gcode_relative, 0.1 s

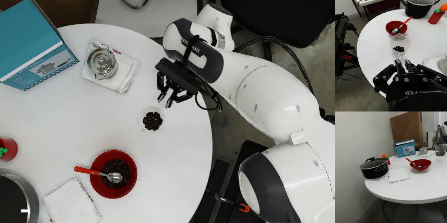R 481 -324 120, 18 68 -71, 97 -24 2, 22. Camera 395 -144 1106, 7 -15 -99, -93 -38 0

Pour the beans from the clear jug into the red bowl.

G91 G1 X5.1 Y10.2 Z1.5 A-1.0 B0.3 C0.6 S0.5
